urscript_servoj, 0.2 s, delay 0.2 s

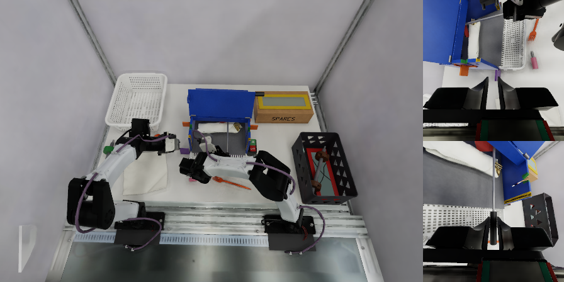R joints 68 118 85 -65 66 58, 258 -45 103, 83 -39 -41, -8 -80 59, 17. L joints -7 74 45 -25 52 76, 290 162 137, 27 -83 -48, -91 -6 -41, 20. Camera -171 2 960, 51 2 -86, 3 -100 0
servoj([1.1862, 2.0573, 1.4754, -1.1331, 1.1514, 1.0170]) # right
rq_move(205) # right
servoj([-0.1146, 1.2952, 0.7772, -0.4336, 0.9056, 1.3204]) # left
rq_move(194) # left

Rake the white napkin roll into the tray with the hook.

servoj([1.1339, 1.8287, 1.2096, -0.7362, 1.0083, 0.8043]) # right
rq_move(255) # right
